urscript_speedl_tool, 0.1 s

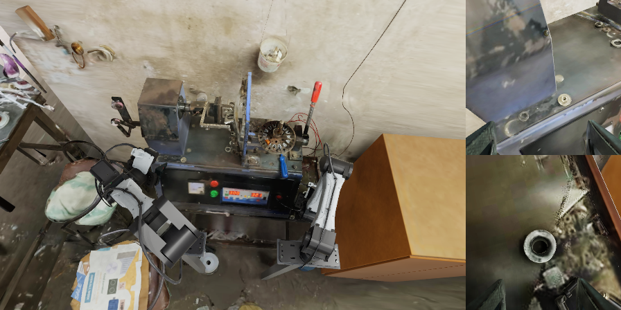R 386 1217 425, 21 79 57, 94 0 -35, 51. L -252 805 414, 38 46 80, 87 12 -48, 65. Camera 1266, 2 88 48, 100 -2 0

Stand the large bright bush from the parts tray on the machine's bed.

speedl(in_tool([0.002, 0.002, 0.051, 0.02, 0.08, 0.02]), a=5) # right
rq_move(125) # right
speedl(in_tool([0.007, -0.003, 0.001, -0.01, 0.03, 0.01]), a=5) # left
rq_move(87) # left
